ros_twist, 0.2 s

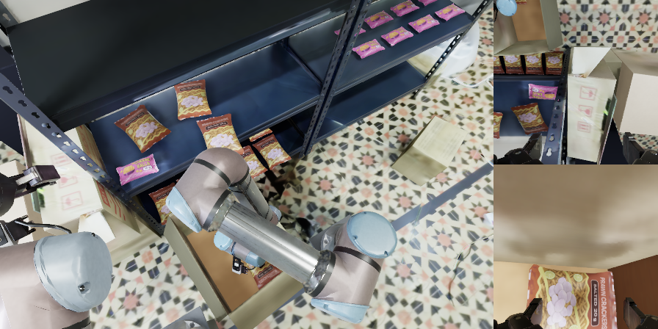R 171 -71 159, -25 -35 -90, -95 -10 30, 87. L 379 334 989, 47 1 -88, -2 100 1, 87. Camera 9 74 1481, 39 -22 -89, -49 -87 0

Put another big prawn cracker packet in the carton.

right_twist: {linear: {x: -0.001, y: 0.009, z: 0.066}, angular: {x: 0.01, y: 0.01, z: -0.05}}
right_gripper: {position: 0.087}
left_twist: {linear: {x: 0.000, y: 0.000, z: 0.000}, angular: {x: 0.00, y: 0.00, z: 0.00}}
left_gripper: {position: 0.087}
